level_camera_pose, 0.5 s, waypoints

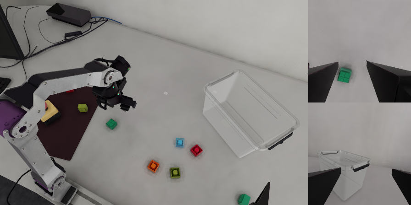R 323 507 71, 43 1 90, 90 -12 -42, 89. L -139 645 408, 5 99 15, 94 0 -34, 52. Camera 729, 0 83 56, 100 0 0
R581627268543501590590488458089 L465661352505599515594500466052

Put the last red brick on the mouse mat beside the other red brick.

L512661326513598513570500428054
